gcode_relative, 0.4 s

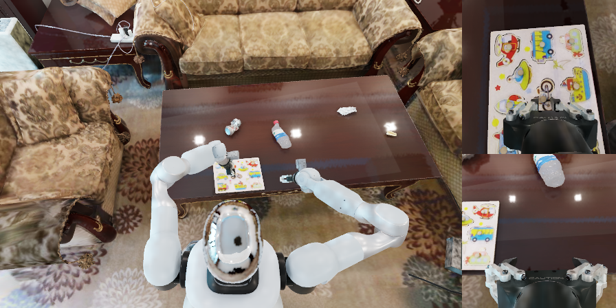R 516 -308 612, 42 4 -91, 9 -100 0, 100. L 576 -1 522, 1 -31 -95, -100 -5 0, 23. Camera -92 -2 1929, 50 2 -87, 2 -100 -1

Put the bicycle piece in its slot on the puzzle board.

T1 G91 G1 X0.0 Y0.0 Z0.0 A0.0 B0.0 C0.0 S101.2
T2 G91 G1 X-12.4 Y28.3 Z40.0 A-0.5 B-0.1 C9.0 S29.5
